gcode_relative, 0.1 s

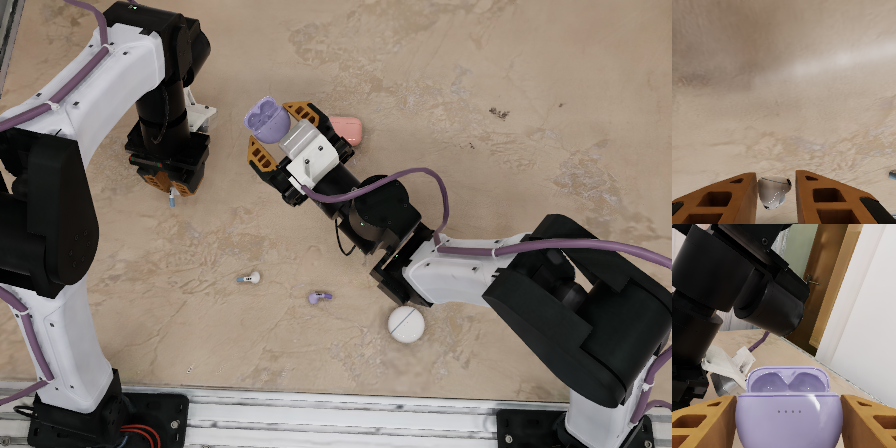R 347 99 174, 69 71 8, 68 -69 26, 49. L 309 244 59, -34 8 -94, -22 -98 0, 15. Camera 18 16 802, 31 0 -95, 4 -100 1

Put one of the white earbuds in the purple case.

T1 G91 G1 X0.0 Y0.0 Z0.0 A0.0 B0.0 C0.0 S41.9
T2 G91 G1 X0.0 Y0.0 Z0.0 A0.0 B0.0 C0.0 S11.5
